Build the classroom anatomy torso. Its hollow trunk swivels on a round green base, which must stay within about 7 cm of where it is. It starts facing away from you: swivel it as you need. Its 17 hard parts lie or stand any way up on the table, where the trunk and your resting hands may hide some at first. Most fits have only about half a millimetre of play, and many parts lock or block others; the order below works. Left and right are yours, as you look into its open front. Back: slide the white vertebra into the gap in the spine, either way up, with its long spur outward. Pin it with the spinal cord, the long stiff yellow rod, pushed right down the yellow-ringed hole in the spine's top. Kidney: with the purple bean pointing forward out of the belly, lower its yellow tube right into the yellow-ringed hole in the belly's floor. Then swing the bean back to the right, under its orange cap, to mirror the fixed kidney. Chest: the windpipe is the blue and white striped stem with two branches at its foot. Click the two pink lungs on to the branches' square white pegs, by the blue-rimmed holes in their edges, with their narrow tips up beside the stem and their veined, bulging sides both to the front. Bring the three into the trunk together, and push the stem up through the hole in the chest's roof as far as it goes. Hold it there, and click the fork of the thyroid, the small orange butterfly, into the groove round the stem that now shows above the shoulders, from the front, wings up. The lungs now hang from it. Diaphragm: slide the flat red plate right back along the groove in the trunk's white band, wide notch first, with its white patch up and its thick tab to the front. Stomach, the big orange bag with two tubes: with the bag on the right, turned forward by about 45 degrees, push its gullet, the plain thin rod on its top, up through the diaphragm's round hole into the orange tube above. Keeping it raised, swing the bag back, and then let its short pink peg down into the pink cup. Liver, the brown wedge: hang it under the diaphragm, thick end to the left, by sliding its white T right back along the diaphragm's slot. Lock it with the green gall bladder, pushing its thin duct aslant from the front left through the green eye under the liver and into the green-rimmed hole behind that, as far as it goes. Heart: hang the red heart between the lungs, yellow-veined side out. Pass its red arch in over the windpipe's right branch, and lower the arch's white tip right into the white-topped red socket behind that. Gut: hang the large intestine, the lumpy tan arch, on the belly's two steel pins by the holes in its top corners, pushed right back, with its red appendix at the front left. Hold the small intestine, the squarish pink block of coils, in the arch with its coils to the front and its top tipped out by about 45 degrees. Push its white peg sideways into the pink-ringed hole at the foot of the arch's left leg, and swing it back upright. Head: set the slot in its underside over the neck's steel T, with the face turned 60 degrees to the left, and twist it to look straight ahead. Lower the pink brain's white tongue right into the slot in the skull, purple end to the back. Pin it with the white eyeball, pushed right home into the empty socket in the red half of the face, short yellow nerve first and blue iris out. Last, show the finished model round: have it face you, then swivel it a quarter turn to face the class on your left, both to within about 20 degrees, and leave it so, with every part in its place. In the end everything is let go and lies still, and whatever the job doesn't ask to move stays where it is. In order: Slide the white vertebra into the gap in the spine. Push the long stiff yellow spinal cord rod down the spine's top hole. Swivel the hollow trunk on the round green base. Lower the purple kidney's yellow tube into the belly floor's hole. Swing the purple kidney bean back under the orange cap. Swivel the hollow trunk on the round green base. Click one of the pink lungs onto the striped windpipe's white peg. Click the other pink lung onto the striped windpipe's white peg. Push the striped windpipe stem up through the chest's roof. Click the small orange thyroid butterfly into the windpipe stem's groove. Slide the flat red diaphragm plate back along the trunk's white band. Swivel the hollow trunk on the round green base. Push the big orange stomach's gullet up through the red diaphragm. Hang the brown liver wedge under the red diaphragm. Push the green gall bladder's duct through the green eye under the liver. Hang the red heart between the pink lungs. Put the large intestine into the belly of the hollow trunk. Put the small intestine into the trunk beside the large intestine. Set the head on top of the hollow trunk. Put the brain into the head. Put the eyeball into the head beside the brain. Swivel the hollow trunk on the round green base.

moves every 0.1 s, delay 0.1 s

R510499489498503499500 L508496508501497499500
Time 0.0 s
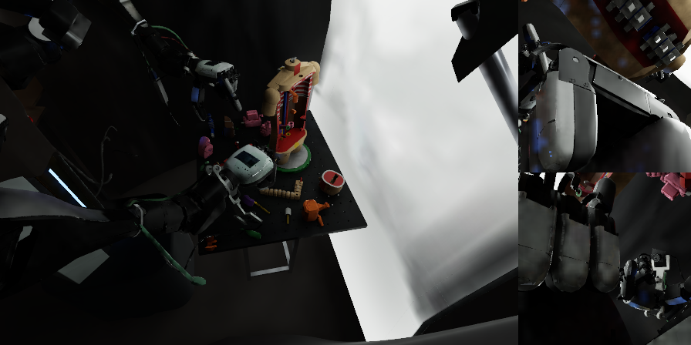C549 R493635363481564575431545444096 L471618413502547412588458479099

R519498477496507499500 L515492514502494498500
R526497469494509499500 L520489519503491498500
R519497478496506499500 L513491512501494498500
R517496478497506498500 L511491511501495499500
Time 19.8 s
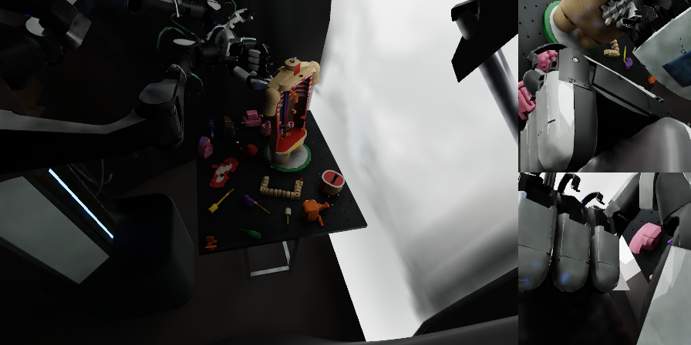C549 R503602422544581462436499423009 L493617475541591496505493400059

L489520480493502510500
L489520476492503510500
L490519471490502510500
L491518473491502509500
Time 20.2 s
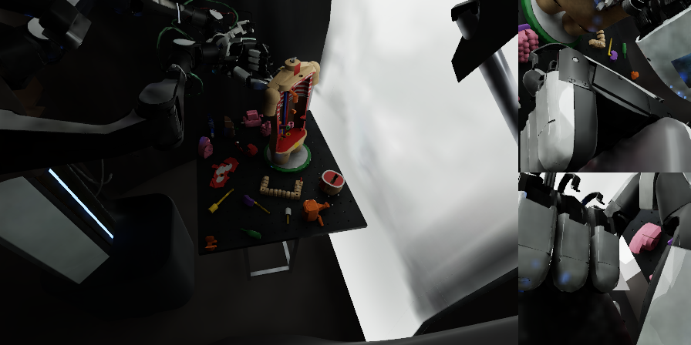C549 R503602422544581462436499423009 L489624467528595485506483402059

L492518470490502508500
L493517467488501508500
L494516469489502508500
L496515467489502507500
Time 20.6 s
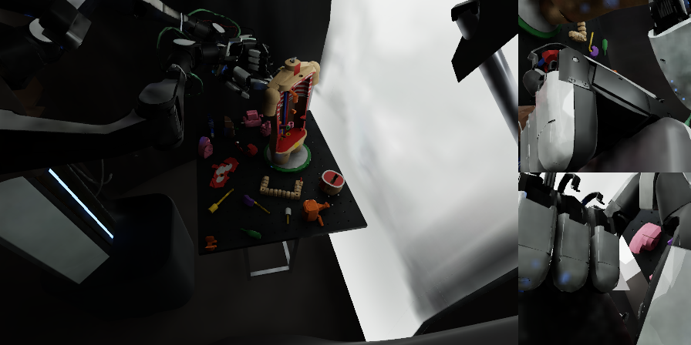C549 R503602422544581462436499423009 L487630456518594472507470405059

L498514465487500506500
L498512469488500506500
L502511467487499506500
L507509464485497504500
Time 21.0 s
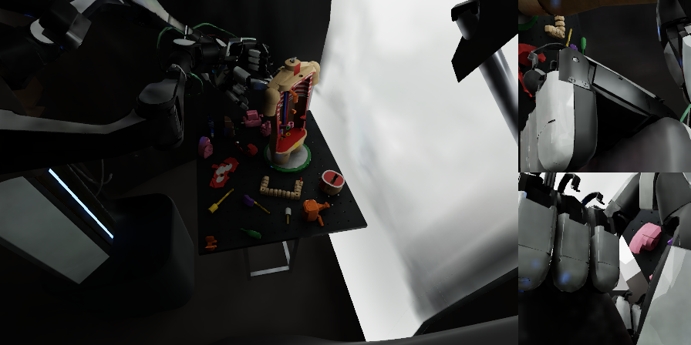C549 R503602422544581462436499423009 L486635445511590457510456411059

L506507472489498503500
L508506474489497503500
L513502477487494501500
L512501483489495501500
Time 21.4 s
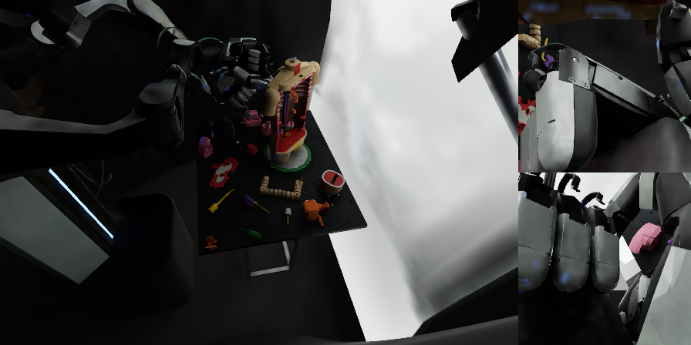C549 R503602422544581462436499423009 L490636434511581443516442421059

L509503485490496501500
L511501488490494501500
L511500490491494501500
L507501492494496501500
